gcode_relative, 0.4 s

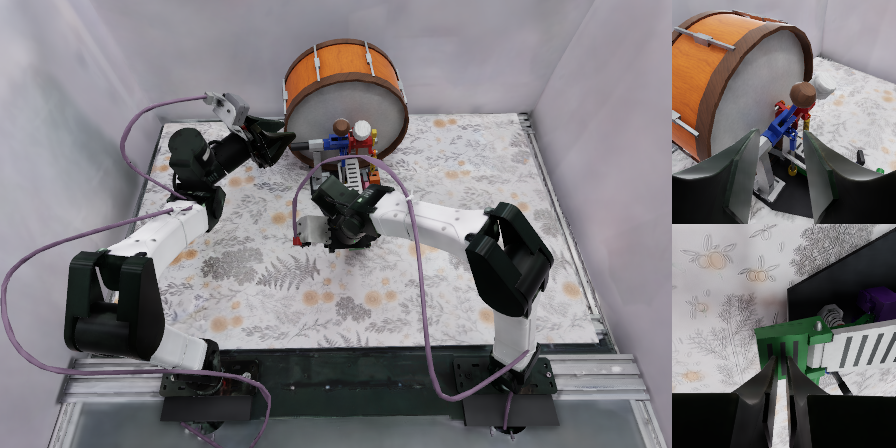R 297 -7 67, 27 19 -94, 96 8 29, 5. L 424 139 301, 65 -75 13, -76 -65 1, 36. Camera -126 23 853, 51 2 -86, 0 -100 -2

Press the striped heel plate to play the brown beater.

T1 G91 G1 X-1.9 Y-1.5 Z-21.9 A-0.7 B0.6 C0.0 S5.0
T2 G91 G1 X0.0 Y0.0 Z0.0 A0.0 B0.0 C0.0 S35.9
